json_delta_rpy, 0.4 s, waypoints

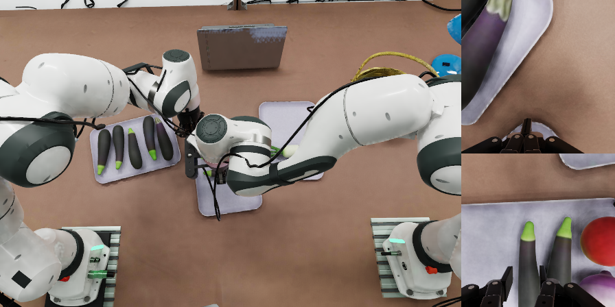R 248 75 72, 4 -2 -100, 100 7 3, 36. L 384 176 28, -24 1 -97, 78 -60 -20, 0. Camera -28 45 1025, 32 0 -95, -2 -100 0

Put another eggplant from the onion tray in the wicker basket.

{"right": {"position": {"x": -1.2, "y": 9.7, "z": -50.1}, "rotation": {"roll": 1.9, "pitch": 2.3, "yaw": 0.7}, "grip": 0.42}, "left": {"position": {"x": -0.2, "y": 0.1, "z": -6.0}, "rotation": {"roll": 0.2, "pitch": 0.1, "yaw": -0.1}}}
